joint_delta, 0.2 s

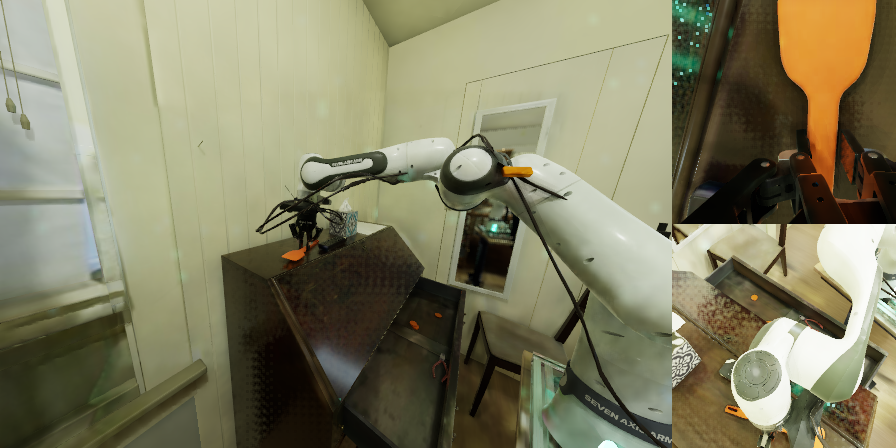R joints -5 47 28 -57 -17 102 79, 749 163 405, 0 7 -100, 86 51 4, 26. Camera 159 568 642, 70 -68 -19, -69 -72 4

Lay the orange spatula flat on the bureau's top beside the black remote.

R516493487496477501512479
